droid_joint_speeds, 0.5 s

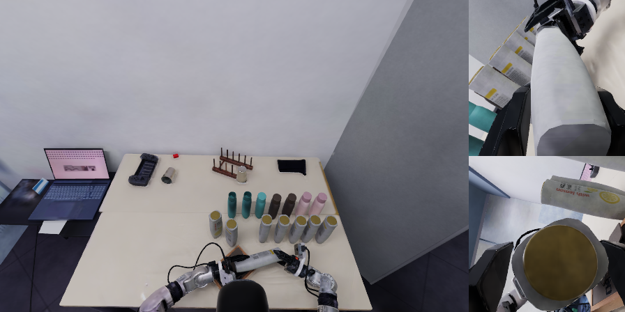R joints -16 -36 -13 15 91 71 45, 272 -138 130, 49 85 20, 26 8 -96, 72. L joints -40 56 -59 -10 -5 -27 -5, 241 -33 126, 23 -97 -3, -68 -14 -72, 39. Camera -43 44 1009, 69 -4 -72, -4 -100 2

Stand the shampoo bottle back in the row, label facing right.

[0.44, 0.58, -0.21, -0.55, 0.28, -0.42, -0.63, 0.01, 0.03, -0.02, 0.16, -0.04, 1.25, 0.05, 0.46, 0.81]
